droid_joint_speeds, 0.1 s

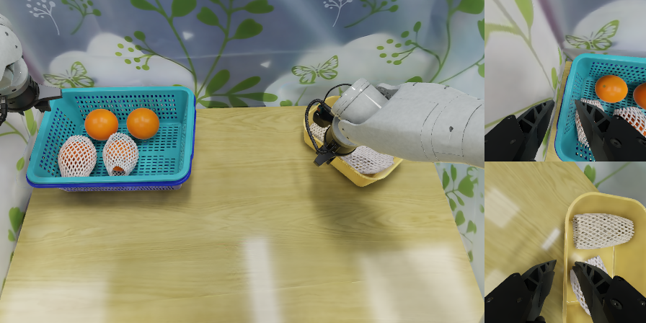R joints 21 -49 -55 -86 100 38 -1, 511 -282 58, 29 -2 -96, 58 -79 19, 33. L joints -27 -56 53 -61 -148 48 34, 602 378 182, 32 25 -91, 14 -97 -22, 34. Camera 92 -27 772, 50 -5 -86, -10 -100 0

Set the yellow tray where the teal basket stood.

[0.51, 0.23, -0.06, -0.44, 0.03, 0.34, -0.03, 0.57, 0.00, 0.00, 0.00, 0.00, 0.00, 0.00, 0.00, 0.58]
